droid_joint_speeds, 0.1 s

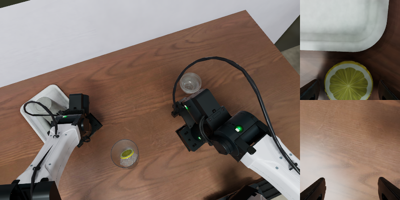R joints 16 71 59 -57 -1 0, 260 -179 171, 33 9 -94, 27 -96 0, 57. L joints -18 124 84 -39 -9 -41, 429 146 14, 24 10 -97, 42 -91 1, 65. Camera 155 -14 760, 38 -14 -91, -37 -93 0

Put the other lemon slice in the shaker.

[0.00, 0.00, 0.00, 0.00, 0.00, 0.00, 0.38, 0.00, 0.02, 0.03, -0.02, -0.01, -0.02, 0.35]
